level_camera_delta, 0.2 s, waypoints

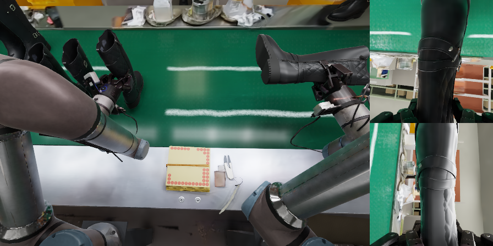R 455 476 471, -17 -2 99, -3 -100 -2, 49. L -273 570 561, 18 13 97, -98 9 17, 55. Camera 780, -2 88 48, 100 2 0

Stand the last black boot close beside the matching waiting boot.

R500500500500500500460 L500517491500500500460
